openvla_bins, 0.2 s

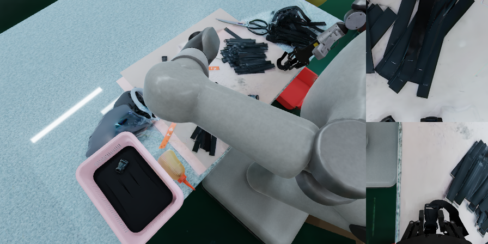R 473 -254 937, -56 45 70, -68 -73 -8, 25. L 55 -137 906, 1 40 92, -98 19 -8, 22. Camera 795, 0 -39 -92

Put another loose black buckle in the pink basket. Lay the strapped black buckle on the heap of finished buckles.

129 112 103 127 129 131 37 126 121 103 126 128 127 34
